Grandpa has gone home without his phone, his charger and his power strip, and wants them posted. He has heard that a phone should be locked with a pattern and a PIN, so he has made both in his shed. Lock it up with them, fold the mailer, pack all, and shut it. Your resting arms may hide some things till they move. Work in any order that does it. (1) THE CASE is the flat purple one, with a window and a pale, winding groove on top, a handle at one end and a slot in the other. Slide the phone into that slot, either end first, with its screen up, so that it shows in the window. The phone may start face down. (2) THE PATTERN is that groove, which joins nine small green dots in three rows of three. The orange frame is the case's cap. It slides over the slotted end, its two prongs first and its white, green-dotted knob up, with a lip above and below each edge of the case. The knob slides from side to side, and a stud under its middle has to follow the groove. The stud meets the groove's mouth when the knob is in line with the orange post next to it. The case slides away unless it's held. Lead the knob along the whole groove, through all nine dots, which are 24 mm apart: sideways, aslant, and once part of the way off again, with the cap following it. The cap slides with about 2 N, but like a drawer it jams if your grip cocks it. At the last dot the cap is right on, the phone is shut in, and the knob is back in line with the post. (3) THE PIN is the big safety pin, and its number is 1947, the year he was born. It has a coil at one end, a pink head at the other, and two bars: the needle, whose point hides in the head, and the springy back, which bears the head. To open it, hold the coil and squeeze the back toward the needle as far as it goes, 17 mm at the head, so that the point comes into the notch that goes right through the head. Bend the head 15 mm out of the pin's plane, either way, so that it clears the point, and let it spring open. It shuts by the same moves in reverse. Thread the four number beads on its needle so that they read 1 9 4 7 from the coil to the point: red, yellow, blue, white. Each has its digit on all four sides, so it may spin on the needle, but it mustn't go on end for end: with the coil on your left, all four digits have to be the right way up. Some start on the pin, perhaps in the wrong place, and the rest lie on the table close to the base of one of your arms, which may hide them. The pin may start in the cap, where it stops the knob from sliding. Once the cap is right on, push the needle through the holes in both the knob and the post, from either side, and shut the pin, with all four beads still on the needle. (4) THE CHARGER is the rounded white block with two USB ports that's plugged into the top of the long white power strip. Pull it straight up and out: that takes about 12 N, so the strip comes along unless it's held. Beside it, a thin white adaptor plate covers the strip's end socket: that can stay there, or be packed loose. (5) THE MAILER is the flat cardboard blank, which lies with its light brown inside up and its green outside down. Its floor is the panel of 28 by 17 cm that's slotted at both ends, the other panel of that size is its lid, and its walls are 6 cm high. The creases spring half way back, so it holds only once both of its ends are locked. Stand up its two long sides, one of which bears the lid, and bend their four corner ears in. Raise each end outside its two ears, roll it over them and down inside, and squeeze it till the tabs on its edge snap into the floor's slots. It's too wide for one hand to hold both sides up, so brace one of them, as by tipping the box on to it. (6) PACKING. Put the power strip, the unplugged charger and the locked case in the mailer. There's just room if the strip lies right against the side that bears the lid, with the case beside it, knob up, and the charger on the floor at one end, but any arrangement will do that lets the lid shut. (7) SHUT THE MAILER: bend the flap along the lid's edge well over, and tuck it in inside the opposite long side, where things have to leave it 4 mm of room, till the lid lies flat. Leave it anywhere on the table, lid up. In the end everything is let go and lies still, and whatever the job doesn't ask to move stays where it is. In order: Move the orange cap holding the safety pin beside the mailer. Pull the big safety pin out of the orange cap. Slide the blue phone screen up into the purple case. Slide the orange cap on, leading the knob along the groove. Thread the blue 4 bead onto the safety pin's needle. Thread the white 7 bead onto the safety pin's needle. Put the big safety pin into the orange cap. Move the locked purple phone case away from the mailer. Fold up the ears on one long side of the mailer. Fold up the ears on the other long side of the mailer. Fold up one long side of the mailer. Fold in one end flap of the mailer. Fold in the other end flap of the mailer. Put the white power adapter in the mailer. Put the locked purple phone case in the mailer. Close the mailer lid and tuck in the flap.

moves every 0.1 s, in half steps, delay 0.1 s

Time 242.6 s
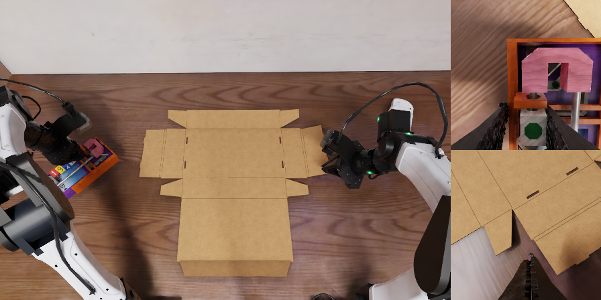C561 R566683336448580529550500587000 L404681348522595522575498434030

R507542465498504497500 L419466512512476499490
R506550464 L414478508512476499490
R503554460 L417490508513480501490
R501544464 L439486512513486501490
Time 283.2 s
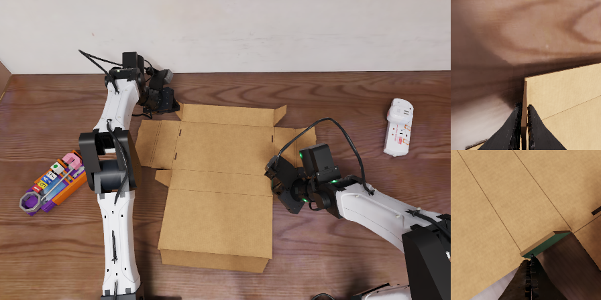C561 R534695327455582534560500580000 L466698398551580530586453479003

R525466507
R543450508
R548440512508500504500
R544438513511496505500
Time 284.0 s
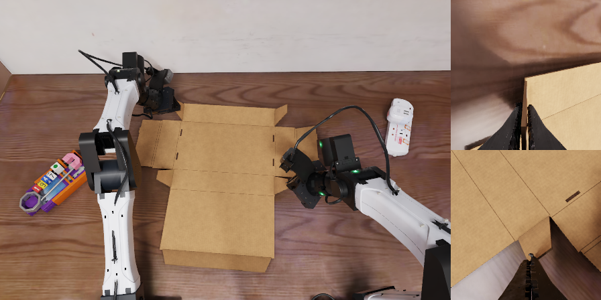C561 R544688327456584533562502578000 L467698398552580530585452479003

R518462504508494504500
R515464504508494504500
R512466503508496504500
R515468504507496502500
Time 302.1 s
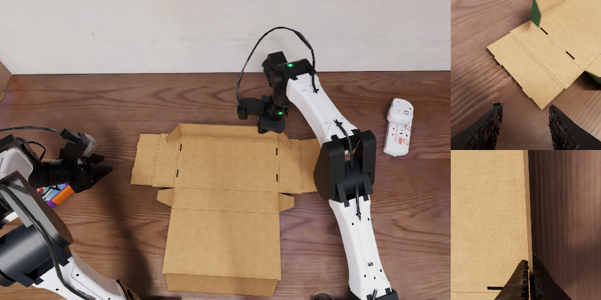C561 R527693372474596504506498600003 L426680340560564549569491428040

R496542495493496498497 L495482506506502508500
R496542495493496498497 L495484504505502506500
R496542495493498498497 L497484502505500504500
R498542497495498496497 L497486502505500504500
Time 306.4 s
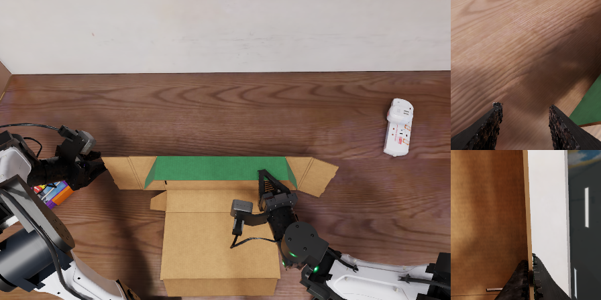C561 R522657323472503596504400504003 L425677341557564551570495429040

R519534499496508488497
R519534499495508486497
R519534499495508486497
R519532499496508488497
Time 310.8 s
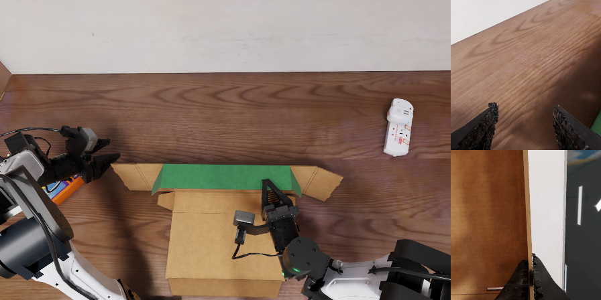C561 R525662319476499597500400499003 L430676349569541560566501425048

R497502502 L508512501496502491500
R497502502 L508512501496502491500
R497502502 L508512501496502491500
R497502502 L507510500497502492500
R497502502 L506506501
hold
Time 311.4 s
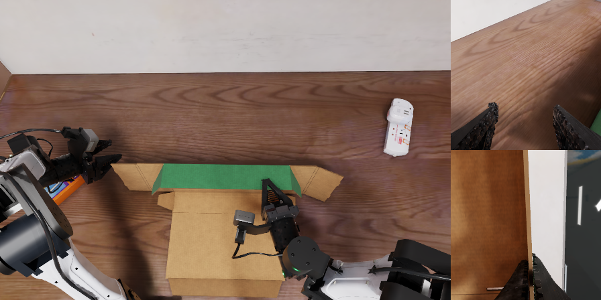C561 R525662319476499597500400499003 L431677349570540559565498424048

hold
hold
L520500490499506498500
L537500480499510498500
L544500465503514500500
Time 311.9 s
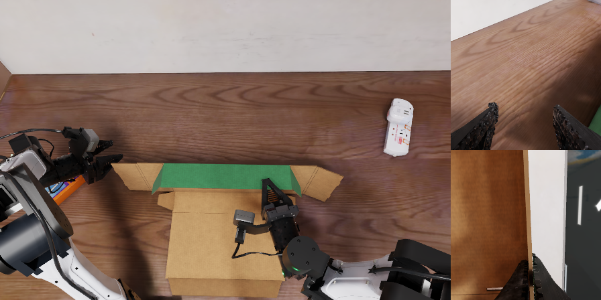C561 R525662319476499597500400499003 L434677348572539557564495423048

L543498454504514502500
L537488449510514507500
L535480450514514509500
L531478448517512510500
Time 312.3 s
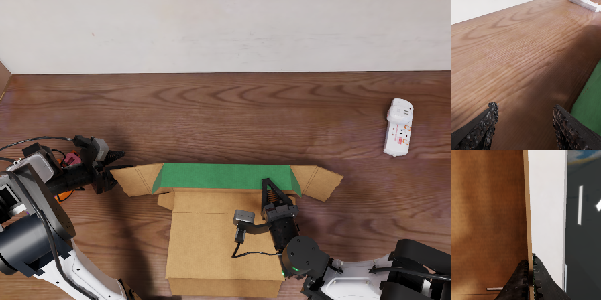C561 R525662319476499597500400499003 L441679340577539551559489420048

L530482446517510510500
L528484443514506509500
L522486442513504508500
L520486443511502509500
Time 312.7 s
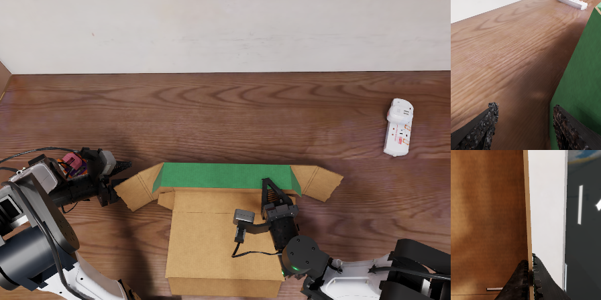C561 R525662319477499597500400499003 L447678331579538548555491417048

L518488443511500509500
L524488445511500509500
L531490450510500507500
L539492455508500507500
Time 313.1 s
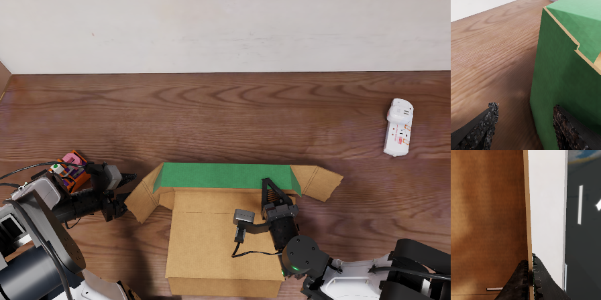C561 R525662319477499597500400499003 L452677322578538549555493417048

L544494458506500505500
L550494466
L557496473
L559494482496492498500
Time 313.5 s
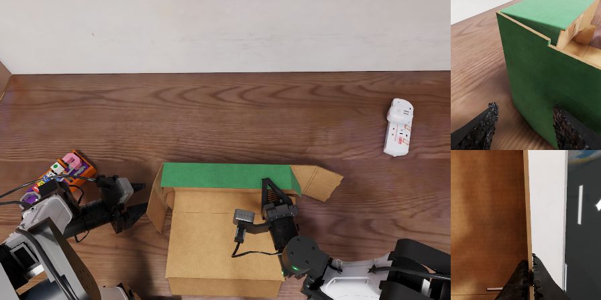C561 R525662319477499597500400499003 L459677316577539551554501416048

L559496486492484496500
L546498491486462491500
L532502496477444485500
L516508501469430478500
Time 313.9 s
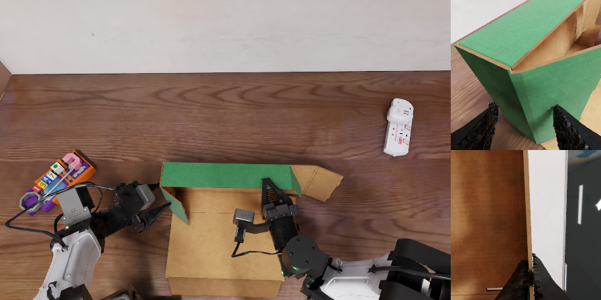C561 R525662320477499597500400499003 L469675315571536561560514422048

L500516510469422478500
L495518516474420477500
L493520520479420481500
L489516525485422483500
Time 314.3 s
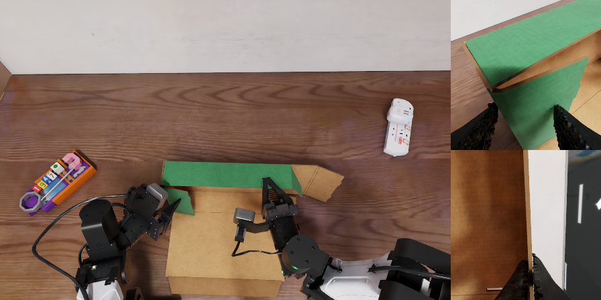C561 R526662320478499598500400499003 L471674318548537579584506446049

R496500498 L484518526489420488500
R492500496 L478518528493424490500
R489500495 L474518529494426492500
R488500494500492500497 L471516531494438495500
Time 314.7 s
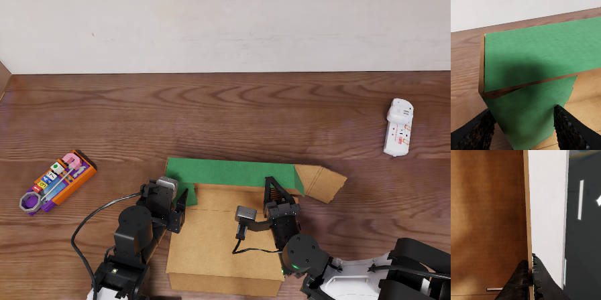C561 R527662321481499598500400499003 L474676322523539589597501475049

R485500493500492500497 L469506535498446497500
R485500493500492500497 L469480532508460497500
R487500492500492500497 L471464528513470498500
R487500492500492500497 L474458522516478498500
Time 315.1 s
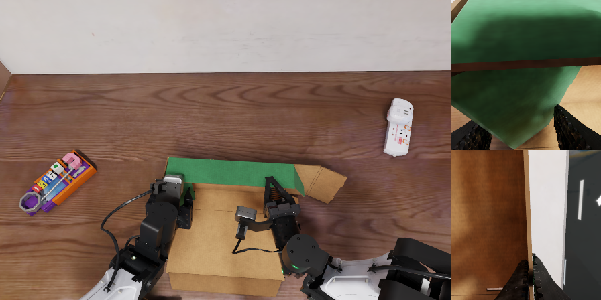C561 R527662321480499598500400499003 L473683324510547588599500489049

R488500494500492500497 L478458521516482498500
R488500494500492500497 L480458520514484499500
R488500494500492500497 L481458519514484499500
R487500492500492500497 L481458519514484499500
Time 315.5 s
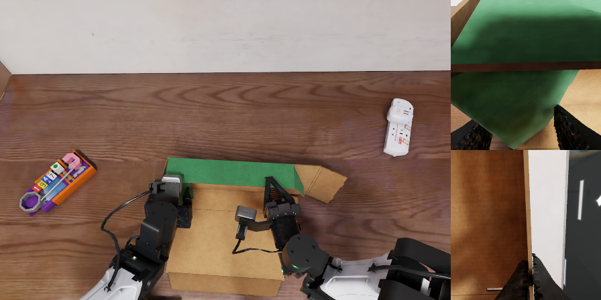C561 R527662321480499598500400499003 L472682324508547588600500490049

R488500494500492500497 L481458519514484499500
R488500494500492500497 L483458520514484499500
R488500494500492500497 L483458520514486499500
R488500494500494500497 L481458519514486499500
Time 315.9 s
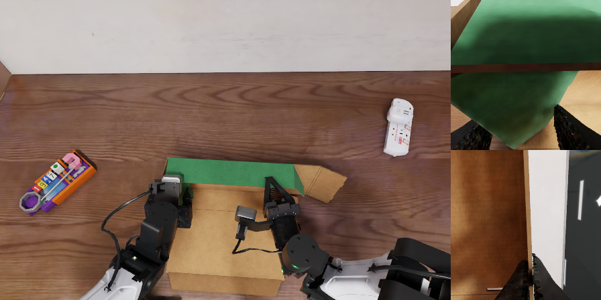C561 R527662321480499598500400499003 L472682324508547588600500491049

R488500494500494500497 L481460519514486499500
R488500494500494500497 L483458520514486499500
R488500494500494500497 L483460520514486499500
R488500494500494500497 L483460520514486499500
R488500494500494500497 L483460520514486499500
R489500495500494500497 L481460519514486499500
R492500496 L484458519514486499500
R493498498 L487462517513488498500
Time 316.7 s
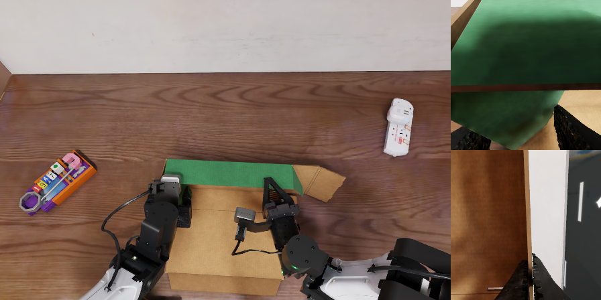C561 R526662320479499598500400499003 L472682324507546589600501492049

R496498498 L487462517513490498500
L489464515512490499500
L489464515512490499500
L489464515512490499500
L489466515512490499500
L489466515512490499500
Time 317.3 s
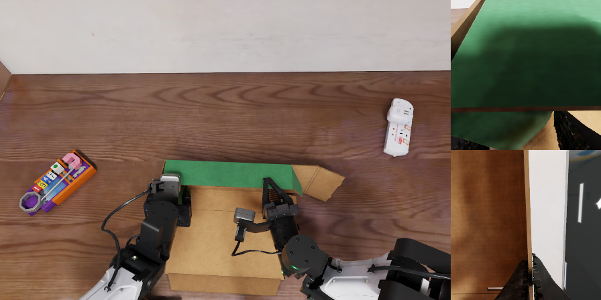C561 R525662320478499598499400499003 L471681324506546589600501493049

L488468514512490499500
L489466515512490499500
L488468514512490499500
L489468513512492499500
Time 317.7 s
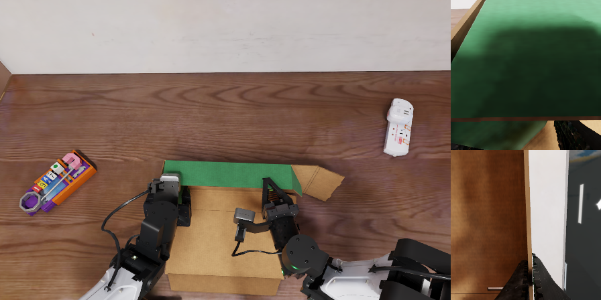C561 R525662320477500597499400499003 L471681324506545589600501493049

L489468513512492499500
L485468513512492499491
L481468514510492497491
L479468513510494497482
L477470512510494497482
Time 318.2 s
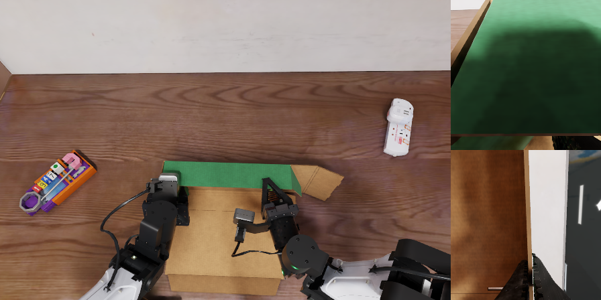C561 R525662320477500597499400499003 L469680325504544590600500496033

L481474509510496500482
L483478507508500501484
L482480506508500501486
L486480505507500500489
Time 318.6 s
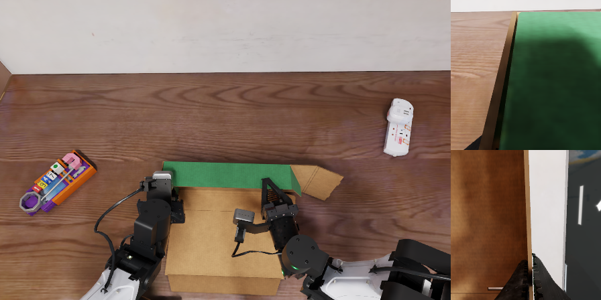C561 R525662320477500597499400499003 L467680326503544590600501497009

L491482504507500500492
L492482503507498500495
L492482503507498500495
L492482503507498500493
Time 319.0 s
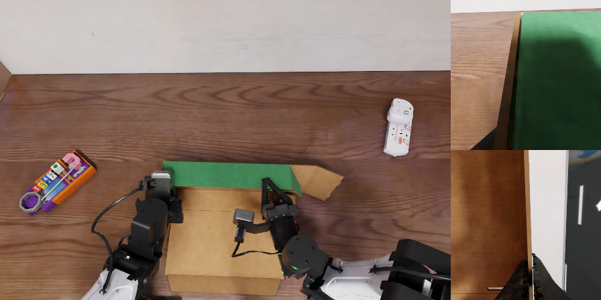C561 R525662320477499597499400499003 L467680326504544590600500496009

L492482503507498500493
L492482503507498500493
L492482503507498500493
L492482503507498500493
L492484503506496498493
R503502500 L494488505506496498493
R503504500 L495490504506496498493
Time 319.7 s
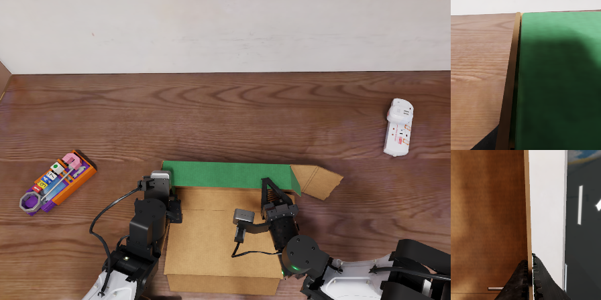C561 R525662320476499597500400499003 L466679326504543590600501495009

R504504502 L495490504
R504504502 L495490504
R503504500 L495490504
R503504500 L495490504
R504504502 L495490504
R504504502 L495490504
R503504500 L495490504
R503504500 L495492504
R504504502 L495492504
R504504502 L495492504
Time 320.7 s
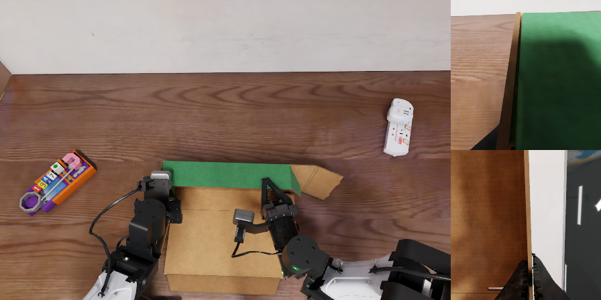C561 R525661320476499597500400499003 L466679326504542590600501495009

R504504502 L495492504
R504504502 L495492504
R504504502 L495492504
R504504502 L497492502
R504504502 L497492502
R504504502 L495492504
R503502500500502500540 L497494502
R500500500500500500540 L498498501500498500493
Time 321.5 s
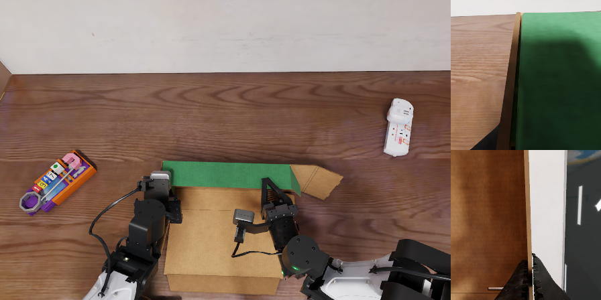C561 R524662319476499597499400499018 L466677326504540591600500495009

R500500500500500503529 L500510497
R501494502501502504507 L501524494491502501493
R509492479502502506500 L501524494491502501493
R514488455502502506500 L502526493490502503493
